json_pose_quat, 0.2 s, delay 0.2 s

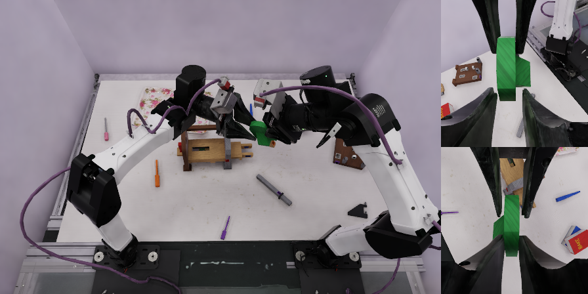R 221 -99 374, 41 64 -65, 91 -38 20, 14. L 243 -67 336, -38 -92 -4, -90 38 -20, 31. Camera -189 24 952, 53 -1 -85, 0 -100 0
{"right": {"position": [0.221, -0.099, 0.374], "rotation": [0.151, -0.733, -0.537, -0.388], "gripper": 0.014}, "left": {"position": [0.243, -0.067, 0.336], "rotation": [0.536, 0.339, -0.636, 0.440], "gripper": 0.031}}

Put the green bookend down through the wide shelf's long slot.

{"right": {"position": [0.221, -0.098, 0.374], "rotation": [0.151, -0.733, -0.537, -0.389], "gripper": 0.000}, "left": {"position": [0.244, -0.067, 0.335], "rotation": [0.534, 0.342, -0.635, 0.441], "gripper": 0.026}}
